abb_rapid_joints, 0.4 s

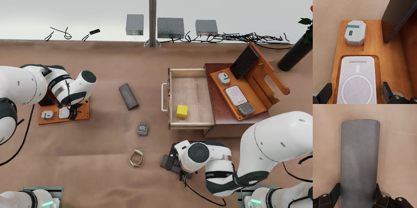R joints 36 15 25 -153 -27 165 17, 158 -154 11, 0 1 -100, 94 -35 0, 64. L joints -26 27 7 -126 33 131 -144, 472 461 24, -8 55 -83, 99 15 0, 88. Camera 14 7 1021, 45 -3 -89, -1 -100 2
T_ROB_R: MoveAbsJ [36.4,14.8,24.7,-153.0,-27.5,165.4,17.1], vmax, fine, tool0;
T_ROB_R: g_MoveTo 63.5;
T_ROB_L: MoveAbsJ [-26.1,27.2,7.0,-125.8,32.6,130.8,-144.5], vmax, fine, tool0;
T_ROB_L: g_MoveTo 88.4;

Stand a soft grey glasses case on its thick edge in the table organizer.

T_ROB_R: MoveAbsJ [36.8,15.1,24.3,-152.9,-28.0,165.2,17.6], vmax, fine, tool0;
T_ROB_R: g_MoveTo 24.0;
T_ROB_L: MoveAbsJ [-26.5,25.9,6.5,-125.2,31.8,128.7,-144.0], vmax, fine, tool0;
